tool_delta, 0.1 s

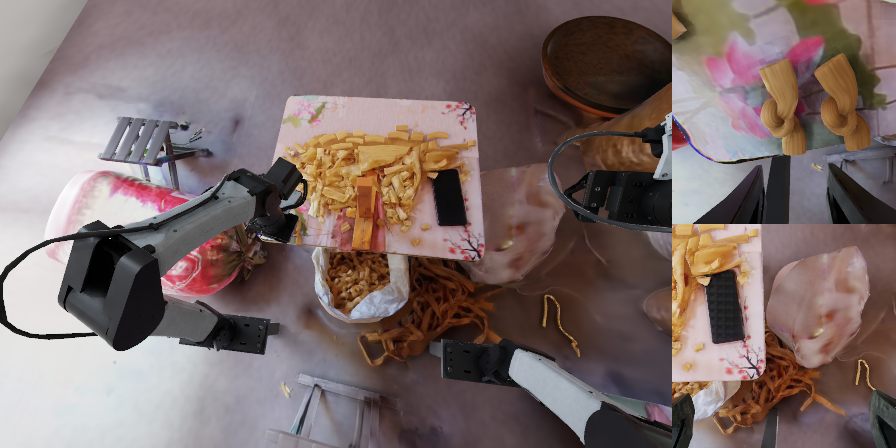R 382 408 176, 7 87 48, 99 -1 -12, 98. L -180 686 215, -6 100 0, 94 5 -34, 37. Camera 731, -5 94 33, 100 5 0

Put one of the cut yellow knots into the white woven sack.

R500500500 L514498495496501497501
